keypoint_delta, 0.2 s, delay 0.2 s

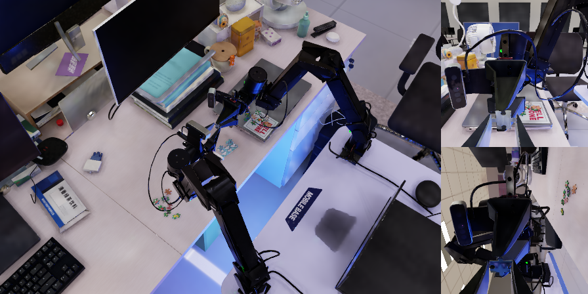R -3 1063 778, -60 -5 -80, -3 100 -5, 19. L -16 1062 760, 61 -8 79, 79 -1 -61, 22. Camera 1219, 0 84 55, 100 0 0

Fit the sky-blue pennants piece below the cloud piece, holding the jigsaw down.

R500500500500505500500495500 L500500501512500491488500509
